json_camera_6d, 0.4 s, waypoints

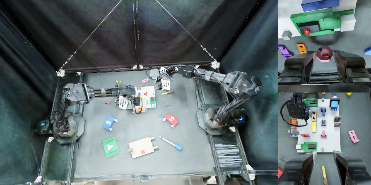R 112 -41 1029, -47 40 79, -4 -90 43, 34. L -153 63 1093, -50 32 80, -13 89 -44, 31. Camera 1036, -2 -43 -90
{"right": {"position": [0.112, -0.041, 1.029], "rotation": [-0.880, -0.176, -0.441, -0.038, -0.900, 0.434], "gripper": 0.034}, "left": {"position": [-0.153, 0.063, 1.093], "rotation": [0.857, 0.322, 0.403, -0.128, 0.890, -0.438], "gripper": 0.031}}

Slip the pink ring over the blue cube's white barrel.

{"right": {"position": [0.112, -0.041, 1.029], "rotation": [-0.880, -0.176, -0.442, -0.038, -0.900, 0.433], "gripper": 0.034}, "left": {"position": [-0.150, 0.049, 1.068], "rotation": [0.870, 0.306, 0.387, -0.125, 0.895, -0.428], "gripper": 0.000}}
